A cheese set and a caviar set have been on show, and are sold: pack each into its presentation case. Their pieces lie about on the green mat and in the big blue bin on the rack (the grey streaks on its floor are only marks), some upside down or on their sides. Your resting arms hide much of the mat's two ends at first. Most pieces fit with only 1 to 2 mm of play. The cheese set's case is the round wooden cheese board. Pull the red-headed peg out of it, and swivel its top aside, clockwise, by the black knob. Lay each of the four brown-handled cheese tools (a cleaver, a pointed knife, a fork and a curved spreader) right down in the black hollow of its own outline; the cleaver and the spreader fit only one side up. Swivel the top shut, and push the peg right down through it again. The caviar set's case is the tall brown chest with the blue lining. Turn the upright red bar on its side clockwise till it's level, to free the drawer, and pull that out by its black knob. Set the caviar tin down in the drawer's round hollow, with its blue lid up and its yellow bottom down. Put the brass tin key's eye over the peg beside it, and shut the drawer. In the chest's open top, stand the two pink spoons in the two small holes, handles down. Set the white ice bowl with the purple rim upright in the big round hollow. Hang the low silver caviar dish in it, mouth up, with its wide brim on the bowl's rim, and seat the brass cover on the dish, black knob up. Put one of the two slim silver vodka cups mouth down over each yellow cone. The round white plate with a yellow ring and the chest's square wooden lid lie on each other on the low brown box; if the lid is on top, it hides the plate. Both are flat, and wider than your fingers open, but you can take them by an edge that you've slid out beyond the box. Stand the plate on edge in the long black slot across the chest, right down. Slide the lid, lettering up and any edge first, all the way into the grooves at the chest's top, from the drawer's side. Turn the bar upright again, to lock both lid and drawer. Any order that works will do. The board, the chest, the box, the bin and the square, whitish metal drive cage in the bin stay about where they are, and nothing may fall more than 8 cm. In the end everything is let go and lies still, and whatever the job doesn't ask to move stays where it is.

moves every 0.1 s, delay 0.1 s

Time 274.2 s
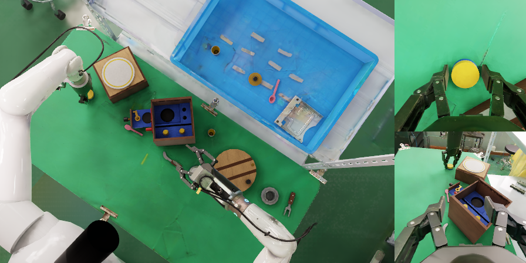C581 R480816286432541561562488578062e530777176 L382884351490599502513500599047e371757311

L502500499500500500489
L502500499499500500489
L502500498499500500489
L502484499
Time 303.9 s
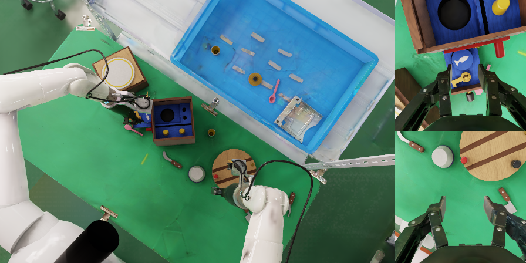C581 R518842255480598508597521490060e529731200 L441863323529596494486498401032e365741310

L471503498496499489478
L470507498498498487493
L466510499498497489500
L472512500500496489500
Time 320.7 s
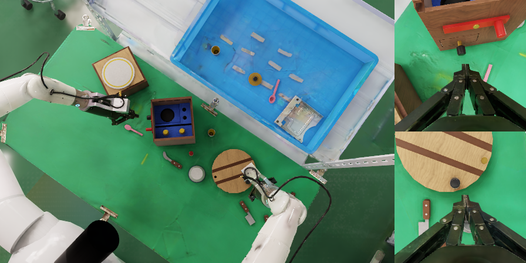C581 R550866262494598518580494560000e531751200 L437867323556582495490500400000e340753303

hold
R500512500
R500524500
R492525500
R485518502499499501500
R480509504499499502500
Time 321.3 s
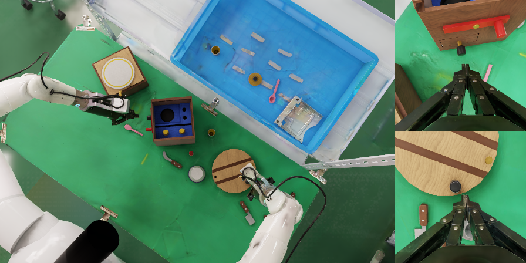C581 R549873262494598518580494560000e531755201 L437867323556582495490500400000e340753303

R478504505
R476501509499499502500
R479499511
R480499515
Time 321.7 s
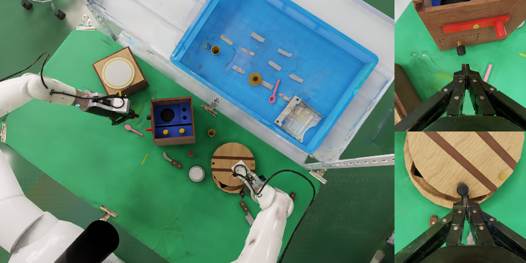C581 R541875264492598517580496560000e530755203 L437867323556582495490500400000e340753303

R481499517501499500500
R483499520502500499500
R485499521503500498500
R489499523504499497500
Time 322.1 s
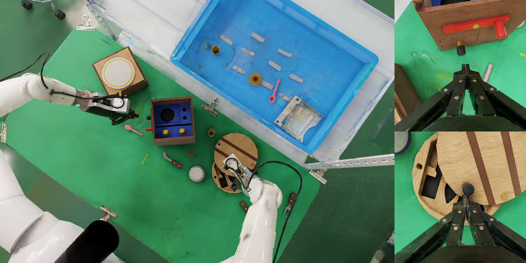C581 R534875271493598518580495560000e529755206 L437867323556582495490500400000e340753303

R492499524504499497500
R496499525504499497500
R498499525504499497500
R500499525504499497500
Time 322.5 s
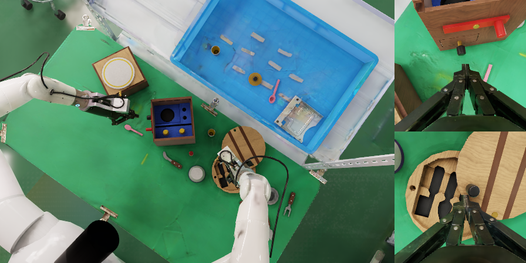C581 R532875280497597523579489560000e528754208 L437867323556582495490500400000e340753303

R502499524505499497500
R506500523505500496500
R508501521504500496500
R510500520504499496500
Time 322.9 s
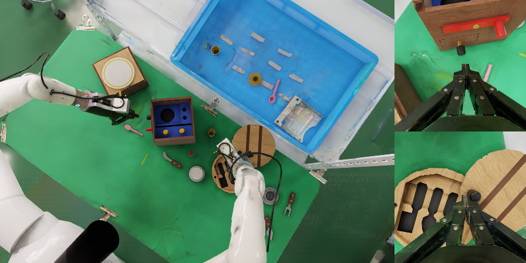C581 R534874289502596529578481559000e526755211 L437867323556582495490500400000e340753303

R513500519505500495500
R516500517505500495500e499509499
R517501515504499495500e499510499
R517502508503501496500
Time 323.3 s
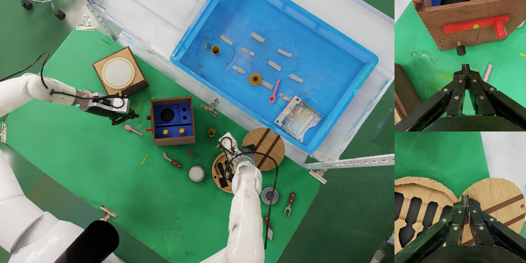C581 R539874297508593535576471558000e525757212 L437867323556582495490500400000e340753303

R515501506502500497500
R513501503501500497500
R512501502
R499486493500500499530
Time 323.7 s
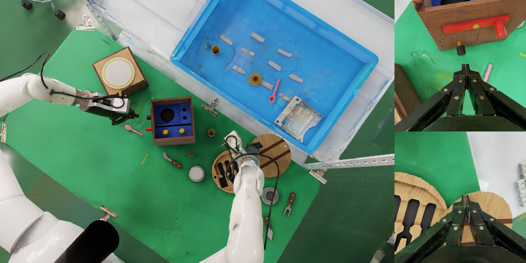C581 R546874300512592538575466557000e525758211 L437867323556582495490500400000e340753303

R489471484499501501530
R491473474494500501540
R496485466490502502527
R491492466489502503517
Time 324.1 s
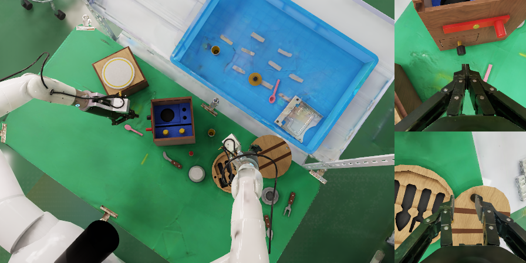C581 R542866292511594533576470558039e527751209 L437867323556582495490500400000e340753303

R493494480493501502506
R494496484494501502531
R494498482493501502530
R494497483494501501520
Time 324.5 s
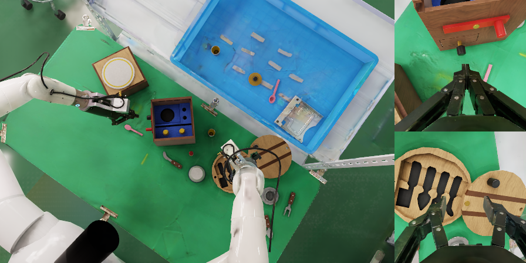C581 R540864282509597522578479560068e526748211 L437867323556582495490500400000e340753303

R494497487495501501500
R495498489496501501500
R496498491497500501500
R496499492497500500500
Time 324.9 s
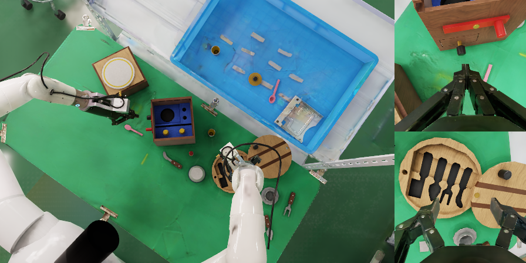C581 R538864277508598515578484560079e525746213 L437867323556582495490500400000e340753303

R497499492497501500500
R497499493497501501500e499503502
R497498492e499504501
R497501494
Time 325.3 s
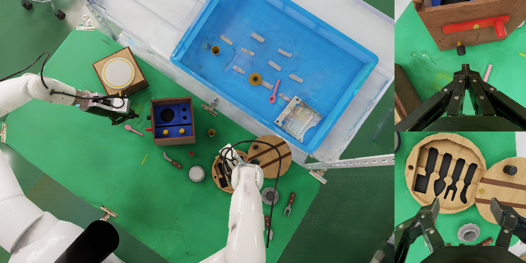C581 R538863275508599512579486560079e525746214 L437867323556582495490500400000e340753303

R499501496
R500501498
R500501498
R500501498
R500501498
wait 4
R502504486499500503489
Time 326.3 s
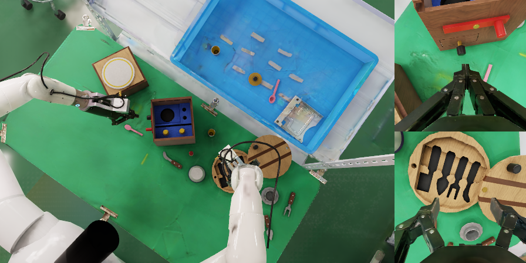C581 R537863273508599511579487560079e526747212 L437867323556582495490500400000e340753303

R504509472500500507489
R505510470500502507492
R505510470501503506486
R503510469502502507487
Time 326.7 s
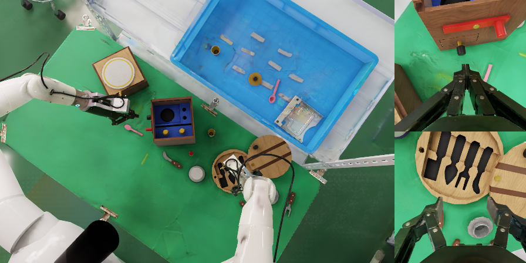C581 R538866264500599511580493560068e529749204 L437867323556582495490500400000e340753303

R505510471502502506491
R505510471503503506487
R504509473504503506488
R506509472503503505492
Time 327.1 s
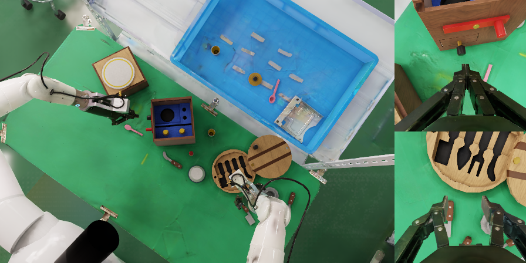C581 R540870253492599514581498559051e534752192 L437867323556582495490500400000e340753303

R503505484502502503500
R501504488501502502488
R501504489502502502488
R502505487502502502491
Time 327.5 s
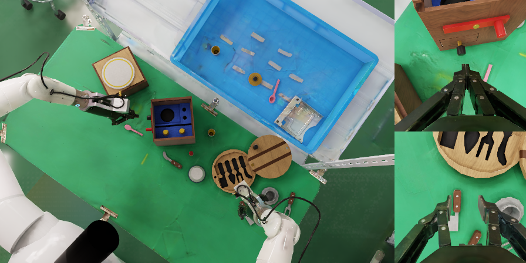C581 R541872245488598517583500556040e535754183 L437867323556582495490500400000e340753303

R502504489
R501502493502501501500
R500502494
R501502493502501501500
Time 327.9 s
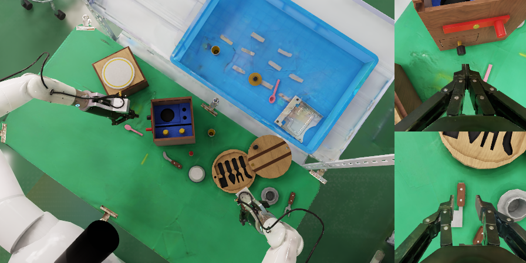C581 R542874241487597519583501555034e535755177 L437867323556582495490500400000e340753303

R500502494
R501502494501501502500
R500501497
hold
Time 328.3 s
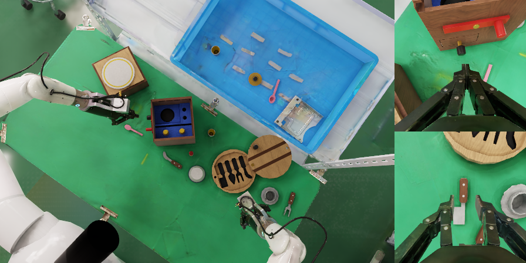C581 R543874239485597521584501555034e535756174 L437867323556582495490500400000e340753303

hold
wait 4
R498512503
R496524505
R495527506
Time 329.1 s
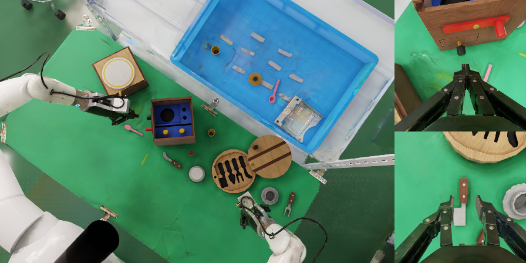C581 R542877239485597521584501554034e535757174 L437867323556582495490500400000e340753303

R495523505
R497514503
R498505502500500500472
R500501501501500499472
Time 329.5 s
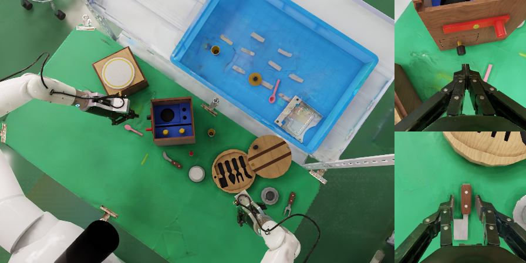C581 R541885240485597521584502554029e535761177 L437867323556582495490500400000e340753303

R500500501501500499482
R502501499500500500491
R502501500499500500491
R499500501500500500491
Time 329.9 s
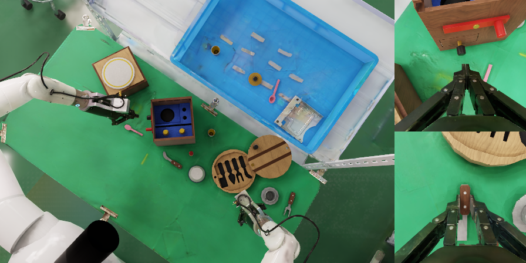C581 R541885240485597521584501554016e535761176 L437867323556582495490500400000e340753303

R499484501
R499469500
R504475501
R504491501
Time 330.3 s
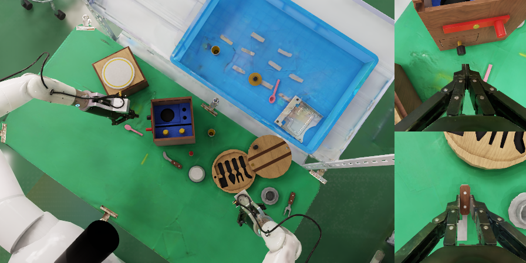C581 R540878240484596521584502554016e535758175 L437867323556582495490500400000e340753303

hold
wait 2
R494494512499502500490
R487488524499504501490
R485487526
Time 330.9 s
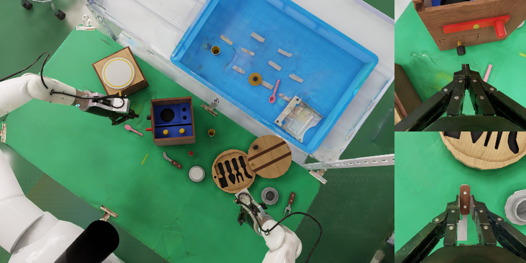C581 R539876243485597521586502551016e535757177 L437867323556582495490500400000e340753303

R485493526500502500490
R483498528499505500490
R481498533500504499490
R481499533500504499490
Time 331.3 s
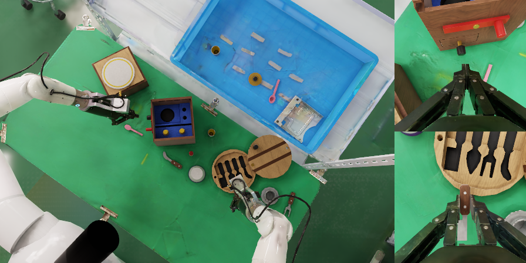C581 R533873253486597521589503545016e535755185 L437867323556582495490500400000e340753303

R481499534501505499490
R481499533501504499490
R481499532501504499490
R483499530502505500490
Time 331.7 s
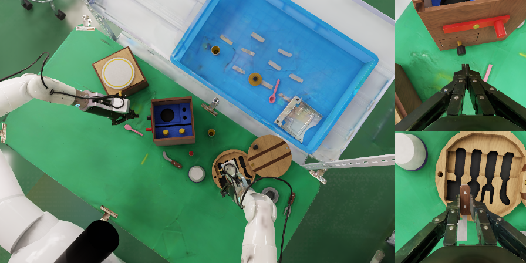C581 R526873265489597522593502537016e533755194 L437867323556582495490500400000e340753303

R485499526502503500490
R488500520501503499490
R492500513
R495504508e498508503
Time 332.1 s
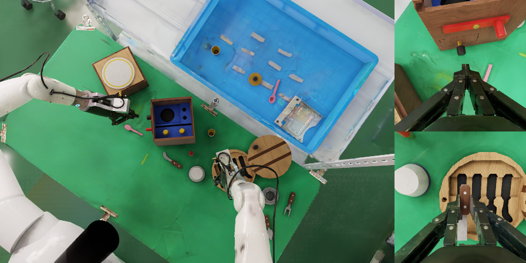C581 R521873274491597524595502531016e531755200 L437867323556582495490500400000e340753303

R498509505501500500490e499511501
R496512501
R497510502
R498508503
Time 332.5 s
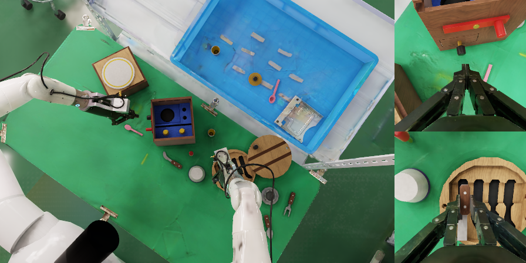C581 R520876276491596525595501531016e530758202 L437867323556582495490500400000e340753303

R498508503500501500490
R497507503
R497506503
R498504502
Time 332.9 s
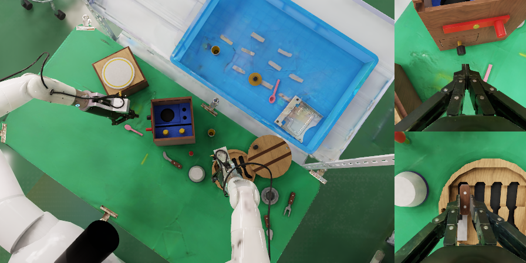C581 R519879276491596525595501530016e529759203 L437867323556582495490500400000e340753303

R499502501
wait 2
R498501501
R497502502501499500490
R498502501
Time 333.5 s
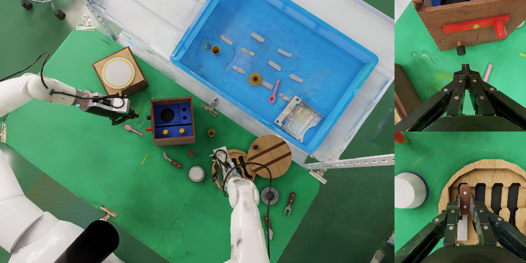C581 R519880277491596525595501530016e529760203 L437867323556582495490500400000e340753303

R499502500
R501503499
R500503500
R501503500
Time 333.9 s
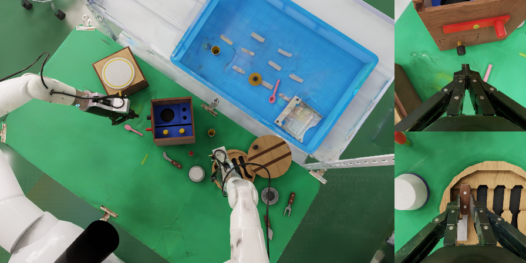C581 R518881277491596526595501531016e529761203 L437867323556582495490500400000e340753303

R500502500
R499503500
R499504500
R500505500
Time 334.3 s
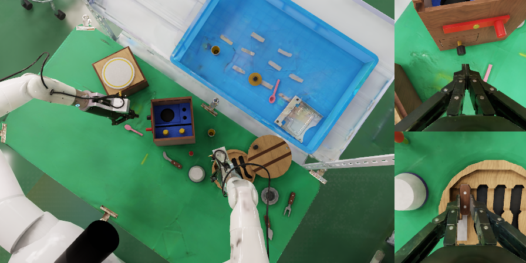C581 R519882277491596526595501530016e529761203 L437867323556582495490500400000e340753303

R500505500
R500503500
R500500500
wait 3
R500500500500500500514
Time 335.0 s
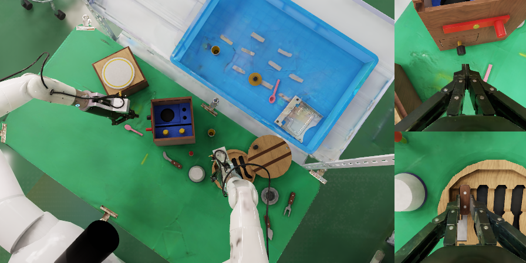C581 R519882277491596526595501530016e529762203 L437867323556582495490500400000e340753303

R500500500500500500507
hold
hold
hold
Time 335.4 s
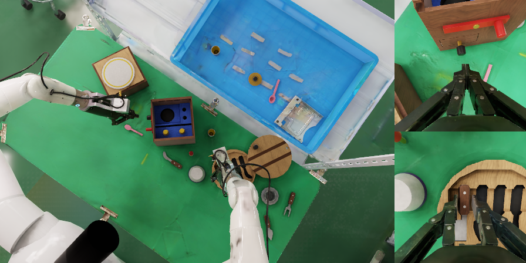C581 R519882277491596526595501530023e529762203 L437867323556582495490500400000e340753303

hold
R500494500
R500488500
R501475501
R502465501
R503475502
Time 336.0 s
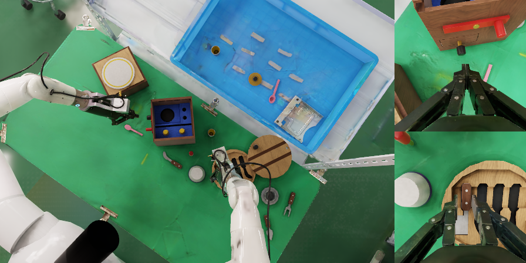C581 R518876277491596525595501531023e530759203 L437867323556582495490500400000e340753303

R503490502
hold
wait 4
R509501488499501501500
R519502477
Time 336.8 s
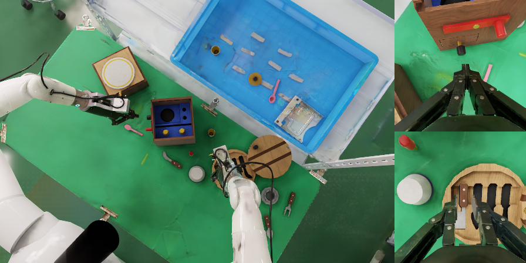C581 R519872277491596526595501531023e530755201 L437867323556582495490500400000e340753303

R526503470497502501500
R516502480498502501500
R515501482499502501500
R519502477499502501500
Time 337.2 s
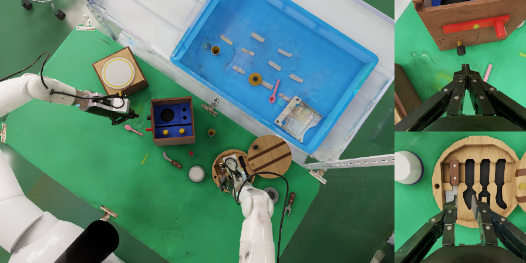C581 R527872268490597523596503529023e533755195 L437867323556582495490500400000e340753303

R525503470498503501500
R515502480
R515502481500502501505
R519502476500502501505
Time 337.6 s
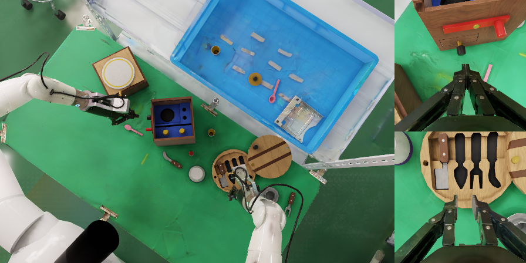C581 R534873259489597522596504528023e534755188 L437867323556582495490500400000e340753303

R526503469499504501500
R516502480
R515502481500503500500
R519502477
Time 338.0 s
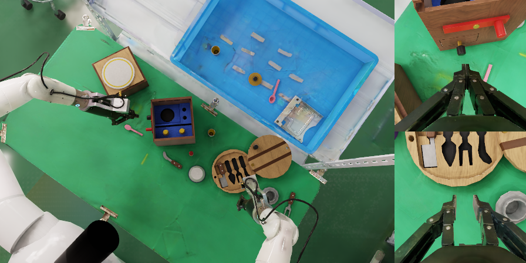C581 R542873250489597522597505525027e535756182 L437867323556582495490500400000e340753303

R525503470500503500500
R515502480500503500500
R515502480500503500505
R520502476501502499505
